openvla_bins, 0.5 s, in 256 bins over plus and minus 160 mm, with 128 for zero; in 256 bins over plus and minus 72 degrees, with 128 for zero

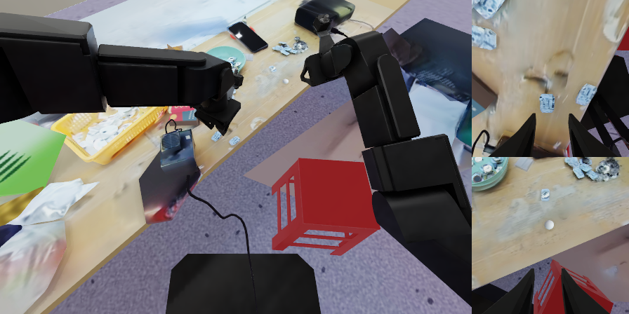R 197 -221 567, -24 -10 97, 92 -34 19, 29. L -46 -75 544, 0 50 87, 85 46 -27, 35. Base. Camera 479, 0 -49 -87

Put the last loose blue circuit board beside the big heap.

128 128 128 128 128 128 77 126 128 130 128 127 128 90 128 128 128
